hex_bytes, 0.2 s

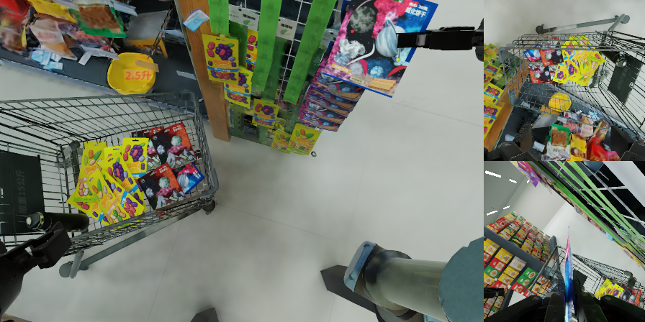R 276 509 342, -97 23 12, 25 77 58, 10. L -324 545 18, -14 87 47, -95 2 -31, 88. Camera 1717, 0 97 25, 100 0 0

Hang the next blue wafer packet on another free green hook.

81E8208048057F9803E21800800800800800800000
